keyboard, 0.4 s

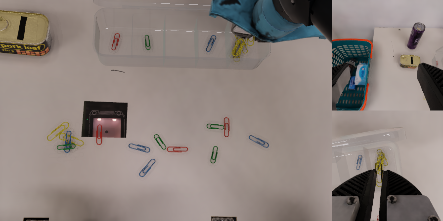R 179 609 349, 0 95 32, 99 5 -14, 8. L -303 360 203, -1 60 80, 100 -2 3, 94. Camera 699, 7 94 34, 100 -7 0

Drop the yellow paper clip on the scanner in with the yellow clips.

R> a3 f25 w5 x2
